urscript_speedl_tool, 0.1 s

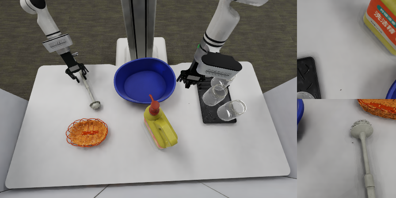R -330 622 351, 28 81 -52, -88 0 -48, 30. L 163 483 245, -8 98 -18, -99 -6 15, 0. Camera 650, 2 93 36, 100 -2 0

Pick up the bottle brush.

speedl(in_tool([-0.003, 0.003, 0.008, 0.03, 0.01, 0.02]), a=5) # right
rq_move(255) # right
speedl(in_tool([-0.005, 0.048, -0.028, 0.01, -0.01, 0.04]), a=5) # left
rq_move(255) # left
